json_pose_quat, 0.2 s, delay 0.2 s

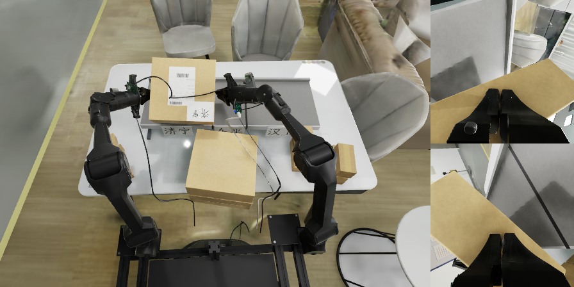R 495 25 245, 50 71 -50, -41 -31 -86, 0. L 498 302 248, 68 -52 -52, 58 -5 81, 0. Camera -136 49 954, 50 0 -87, -1 -100 -1
{"right": {"position": [0.495, 0.025, 0.245], "rotation": [0.489, -0.801, 0.327, -0.114], "gripper": 0.000}, "left": {"position": [0.498, 0.302, 0.248], "rotation": [0.467, 0.711, 0.506, 0.144], "gripper": 0.000}}

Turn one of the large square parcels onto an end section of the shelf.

{"right": {"position": [0.506, 0.069, 0.253], "rotation": [0.505, -0.764, 0.391, -0.089]}, "left": {"position": [0.510, 0.301, 0.245], "rotation": [0.458, 0.688, 0.556, 0.084]}}
